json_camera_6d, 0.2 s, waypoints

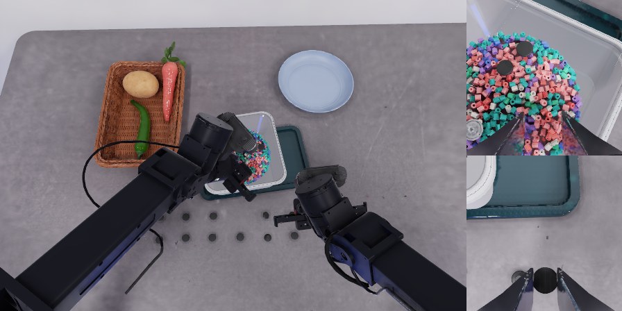R 159 101 709, -4 -11 99, 99 -12 2, 15. L 14 17 713, 46 -3 89, 63 71 -31, 24. Camera 774, 0 -40 -92
{"right": {"position": [0.159, 0.101, 0.709], "rotation": [-0.117, -0.986, -0.116, 0.992, -0.120, 0.023], "gripper": 0.015}, "left": {"position": [0.014, 0.017, 0.713], "rotation": [0.624, -0.699, -0.349, 0.629, 0.714, -0.307], "gripper": 0.024}}

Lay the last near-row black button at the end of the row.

{"right": {"position": [0.183, 0.144, 0.722], "rotation": [-0.072, -0.989, -0.131, 0.997, -0.074, 0.009], "gripper": 0.000}, "left": {"position": [0.041, -0.014, 0.738], "rotation": [0.523, -0.789, -0.322, 0.747, 0.606, -0.274], "gripper": 0.024}}
